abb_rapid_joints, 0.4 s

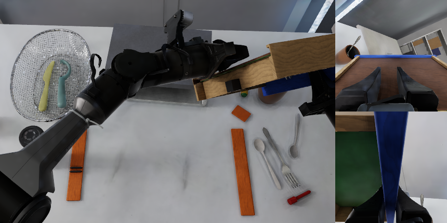R joints -18 83 -42 -53 -58 54, 406 -286 324, 92 38 9, 39 -89 -23, 12. L joints -37 113 -104 -77 33 16, 423 -127 341, 40 -89 -22, -35 -37 86, 27. Camera 5 7 861, 49 -1 -87, 2 -100 3
T_ROB_R: MoveAbsJ [-17.5,82.9,-41.6,-52.9,-58.4,54.3], vmax, fine, tool0;
T_ROB_R: g_MoveTo 12.0;
T_ROB_L: MoveAbsJ [-36.7,113.2,-104.3,-76.6,33.2,15.6], vmax, fine, tool0;
T_ROB_L: g_MoveTo 27.0;

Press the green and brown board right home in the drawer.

T_ROB_R: g_MoveTo 0.0;
T_ROB_L: MoveAbsJ [-34.9,108.1,-97.1,-80.1,34.2,20.1], vmax, fine, tool0;
T_ROB_L: g_MoveTo 28.2;
